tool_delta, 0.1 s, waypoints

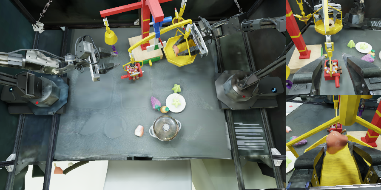R 155 663 418, -92 26 -30, -31 0 95, 41. L -112 609 336, 93 25 26, 27 0 -96, 32. Camera 828, 0 96 29, 100 0 0

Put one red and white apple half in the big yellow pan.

R500500500500500500509 L499500499499500501499
